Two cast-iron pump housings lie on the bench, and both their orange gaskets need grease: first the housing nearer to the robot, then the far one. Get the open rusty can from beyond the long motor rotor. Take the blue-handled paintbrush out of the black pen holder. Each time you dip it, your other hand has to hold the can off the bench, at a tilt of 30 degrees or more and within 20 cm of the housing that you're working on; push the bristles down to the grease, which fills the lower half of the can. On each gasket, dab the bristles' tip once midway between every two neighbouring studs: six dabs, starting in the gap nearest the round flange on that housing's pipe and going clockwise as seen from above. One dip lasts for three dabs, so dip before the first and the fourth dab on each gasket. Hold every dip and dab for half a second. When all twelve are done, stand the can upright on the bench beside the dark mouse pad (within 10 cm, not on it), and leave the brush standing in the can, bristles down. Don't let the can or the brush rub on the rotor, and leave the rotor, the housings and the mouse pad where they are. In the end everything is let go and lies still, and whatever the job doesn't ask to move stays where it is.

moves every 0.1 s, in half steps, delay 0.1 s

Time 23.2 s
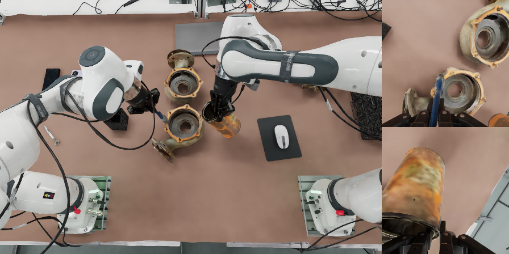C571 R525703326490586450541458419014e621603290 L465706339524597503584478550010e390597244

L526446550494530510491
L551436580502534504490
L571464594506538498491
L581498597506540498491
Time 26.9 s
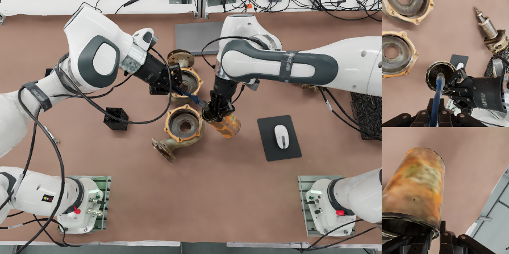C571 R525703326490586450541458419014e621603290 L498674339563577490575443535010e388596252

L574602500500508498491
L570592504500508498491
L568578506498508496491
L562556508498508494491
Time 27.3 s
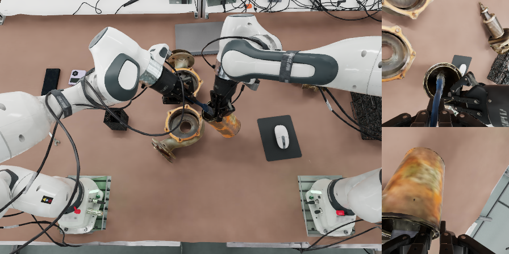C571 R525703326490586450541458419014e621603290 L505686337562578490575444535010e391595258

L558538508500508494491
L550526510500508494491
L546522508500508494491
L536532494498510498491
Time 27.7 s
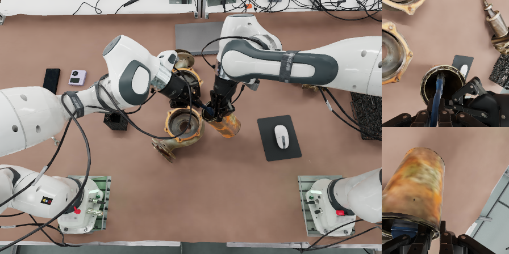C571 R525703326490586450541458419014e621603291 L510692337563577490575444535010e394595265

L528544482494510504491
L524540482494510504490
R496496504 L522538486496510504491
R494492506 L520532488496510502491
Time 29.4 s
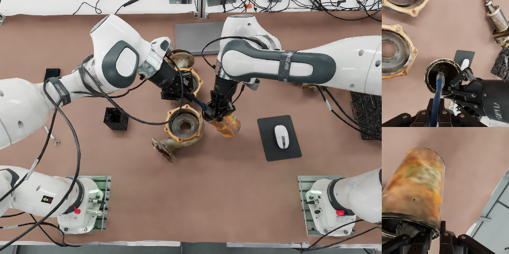C571 R526705326490586449542457420014e621604291 L501680339560578483578447533010e391595261

R562518488 L418474545512506522490
R570512488 L436528566518510532490
R566508486 L484574562528516546490
R560508484 L528594556534522556490
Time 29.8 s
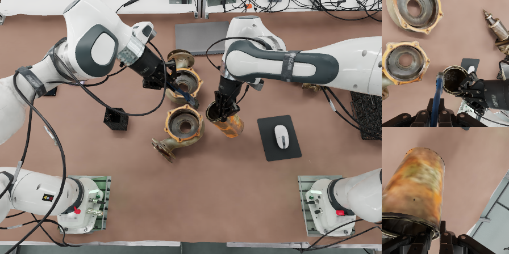C571 R531706327489585449542457420014e623602289 L487676346548587491586455526010e390595256

R546510482 L558616540530520550490
R536512482 L566628528524518540490
R530514482 L548622526512514524490
R528514484 L530608524504510512490
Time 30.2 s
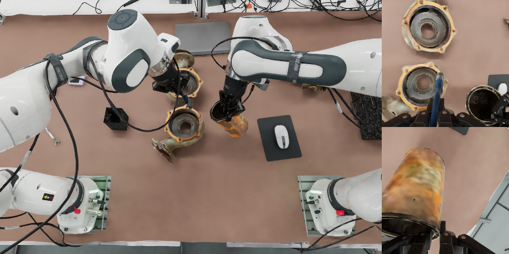C571 R534705326489586450542458420014e624601287 L493693348526597503596474513010e394596264

R526514486 L516582522500506506490
R526514486 L508562518
R526514486 L506546514
R526514486 L506536510
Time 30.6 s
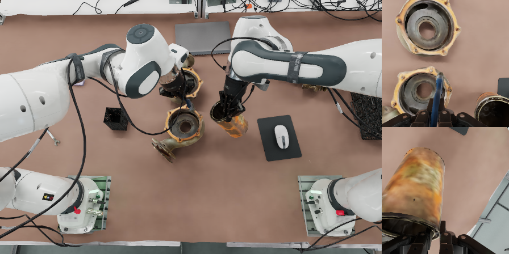C571 R534705326489586450542458420014e624601287 L495702349524597502596476512010e396596272

R526514486 L506530508
R526512486 L506528508
R524512488 L508538496496506502490
R518508492 L508548484492510502490
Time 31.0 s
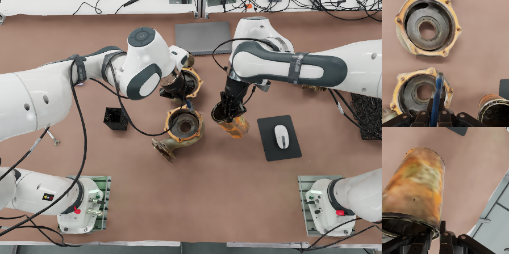C571 R536706325490586449542457420014e625601286 L495704349524597502596476512010e397596273

R510506494 L508548486492510502490
R506506494 L508548486492510502490
R506508496 L508548486492510502491
R506508494 L508548486492510502490
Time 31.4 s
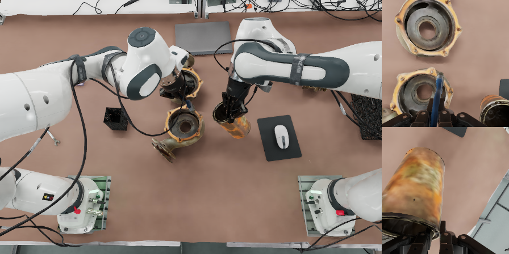C571 R536706325490586450541458419014e625600286 L495704349524597502596476512010e397596273

R506508494 L508548486492510502490
R506508494 L508548486492510502491
R506508496 L508548486492510502491
R506508496 L508548486492510502491
R506506496 L508548486492510502490
R504504496 L508548486492510502490
R504504496 L508548486492510502491
R504502496 L508548486492510502491
R504502496 L510508498488514500490
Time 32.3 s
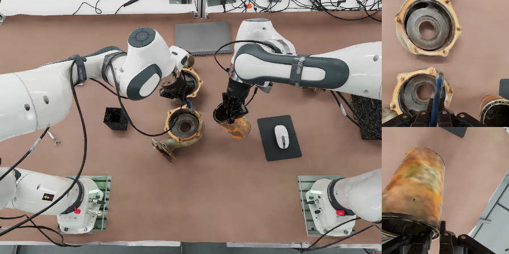C571 R537707325490586450541458419014e625600285 L495704349524597502596476512010e397596273

R502502498 L514468508484518500491
L520446468480490498491
L526432434480462496491
L537452406482440496491
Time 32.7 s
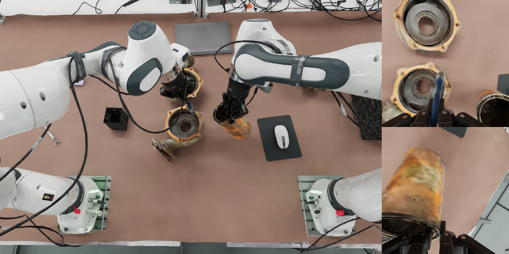C571 R537707325490586450541458419014e625600285 L497699346526597496595475519010e396596271

R502502498 L539472384482432498491
L529506408488450500491
L516536446492470500491
L502548486496486500491
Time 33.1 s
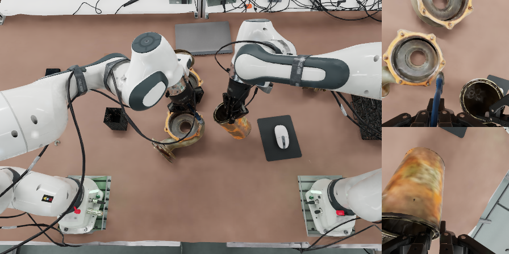C571 R537707325490586450541458419014e625600285 L504696332528596496586477545010e396596264

L496548506498494500490
L500540510
L504536510
L508532508498502502491
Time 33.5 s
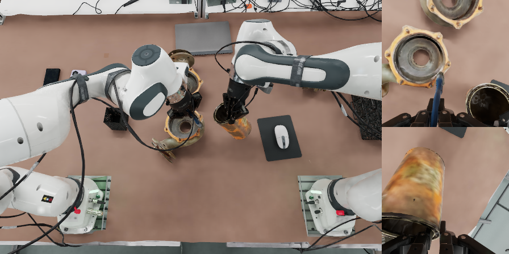C571 R537707325490586450541458419014e625600285 L502702331528596498584477549010e396596263

L510530508
L508536500496506504491
L504548494492508506491
L504548494492508506491
L504546494492508506491
L504546494492508506491
L504546494492508506491
L504546494492508506491
L504546494492508506491
L504546494492508506491
L504546494492508506491
L506508504492514508491
L508468514492520510491
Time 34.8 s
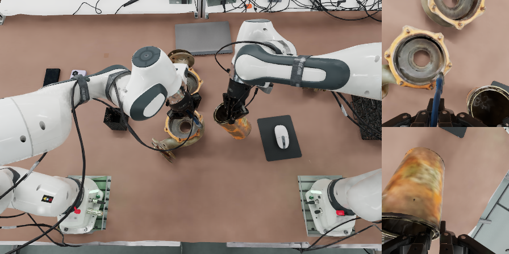C571 R537707325490586450541458419014e625600285 L502703331528596498584477549010e396596264

L482450478496526506491
L456436448502530498490
L432458426508534494491
L415480409516534494491
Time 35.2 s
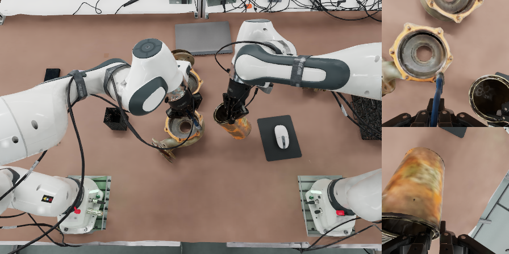C571 R537707325490586450541458419014e625600285 L500696326527596492589478540010e394596258

L428514430518526498491
L450538454514518500491
L472546484508512500491
L490548500502510500491
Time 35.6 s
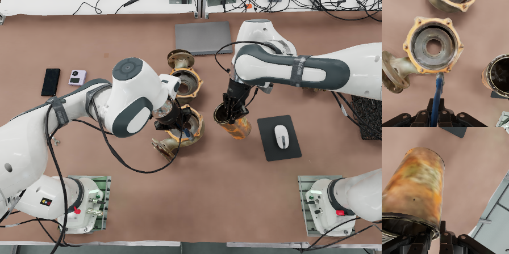C571 R537707325490586450541458419014e625600285 L492699316527596496592475531010e388597245

L500542504500510498491
L508536502498510498491
L512532500498510498491
L514530500498510500491
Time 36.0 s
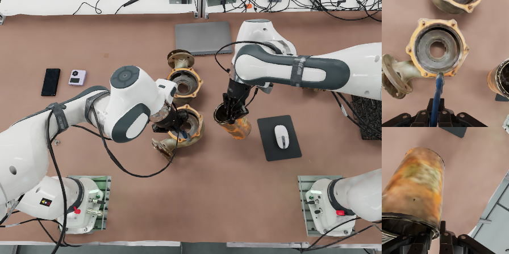C571 R537707325490586450541458419014e625600285 L490703317527596497592475531010e388597244

L506538498496508504491
L498548494494508508491
L498548494494508508491
L498546494494508508491
L498546494494508508491
L498546496494508508491
L498546496494508508491
L498546496494508508491
L498546496494508508491
L498546496494508508491
R498502526502500494490 L500534498494512512491
R496504552504500488490 L504520500492514516491
R487504600510502486490 L496482514492516514491
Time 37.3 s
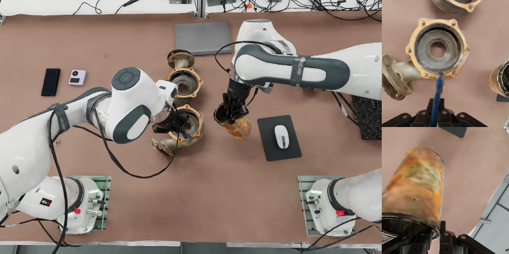C571 R537707325490586450541458419014e625601287 L490703317526596498593476529010e389597245

R483504644514500484490 L490444528492512508491
R477506678514500486490 L498426566490508494491
R475510694514500486490 L507418598492506480491
R475512696514500486490 L501426636494506472491
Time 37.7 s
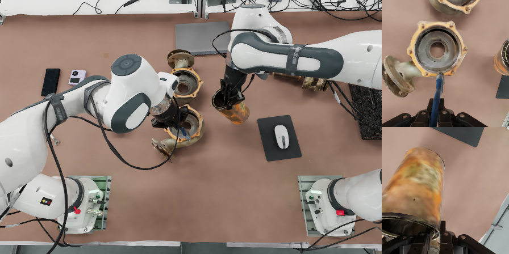C571 R535705342492590458538464415014e623604293 L490696321526596494593476529010e389596247

R475516690514500486490 L501440656496504468491
R477516664512500486490 L499452668494504466491
R479516640512500486490 L501460674492504466491
R483514604510500486490 L505464672492504464491
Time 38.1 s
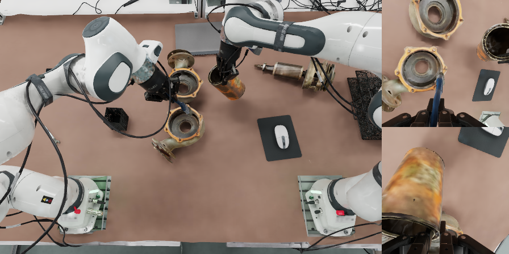C571 R531705370493593465537470412014e617615308 L486683345544590496586459531010e389595255

R489514578508500486490 L509466666492506466491
R494506542504496492490 L519470658494506468491
R498498516500494498490 L531470652494506470491
R504500506500494498490 L551474640496504474491
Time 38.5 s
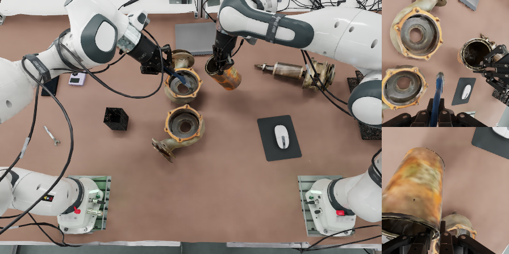C571 R529705377492594467537471411014e614621313 L485678365556582496578448534010e390595267

R506502502500494496490 L567478632496504478491
R508504500500496496490 L581490619496504482491
R508504500500496496490 L589500611496504484491
R508504500500496496490 L595534585498504488491
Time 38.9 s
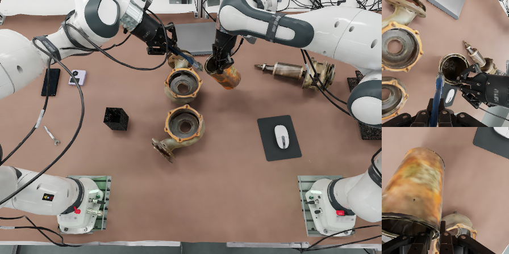C571 R529705378492594467537472412014e613621313 L493674384565576496572440536010e394598284

R508504500500496496490 L600562561500504490491
R508504500500496496490 L598586537500506494491
R508504500500496496490 L592596523500506494491
R508504500500496496490 L580590519502506496491
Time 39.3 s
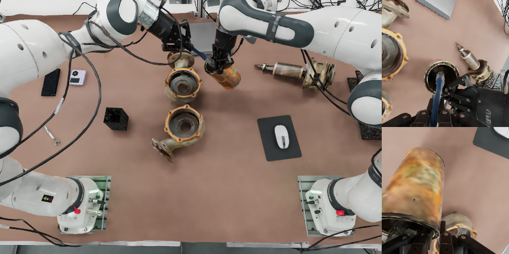C571 R529705377492594467538472412014e613621313 L506683388567574496570439536010e398603295

R506504502 L570582520502506496491
R504504504 L554562522502506496491
R504504506 L544546522502506496491
R502504506 L534534522504506496491
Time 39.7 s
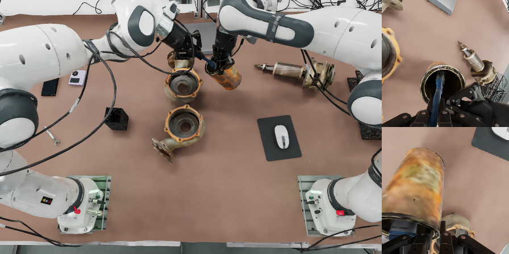C571 R529705377493594466538471412014e613621313 L513692388567574496570439536010e402606300

R502504506 L530530522504506496491
R502504506 L526542508502508500491
R500502506 L524558496498508504491
R496502508 L522558496498508504491
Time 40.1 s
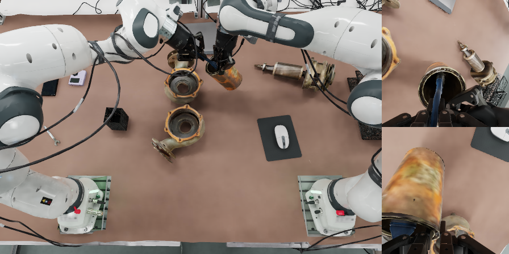C571 R530705377494594465538470413014e613621313 L516694388567574496570439536010e403608302

R494498508 L520554500498508504491
R492494510 L516550502498508504491
R490490512 L514546504498508504491
R490488512 L514544504498508504491
